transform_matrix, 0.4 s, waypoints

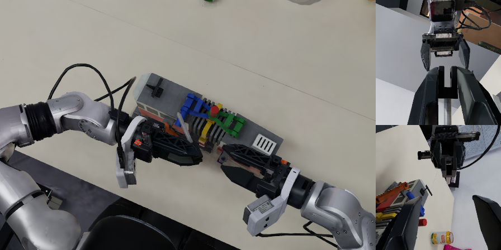R 232 -57 294, 6 97 -24, 40 20 89, 51. L 214 -3 296, 0 -99 16, -35 -15 -93, 17. Camera 105 -42 946, 23 10 -97, 40 -92 0
right matrix: -0.913 0.404 0.060 0.232 0.151 0.198 0.968 -0.057 0.379 0.893 -0.242 0.294; gripper: 0.051
left matrix: -0.937 -0.350 -0.002 0.214 0.056 -0.146 -0.988 -0.003 0.346 -0.925 0.157 0.296; gripper: 0.017

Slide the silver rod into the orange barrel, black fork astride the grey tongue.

right matrix: -0.632 0.749 0.199 0.259 0.527 0.227 0.819 -0.095 0.568 0.622 -0.539 0.268; gripper: 0.052
left matrix: -0.936 -0.351 -0.003 0.214 0.058 -0.146 -0.988 -0.003 0.346 -0.925 0.157 0.296; gripper: 0.000
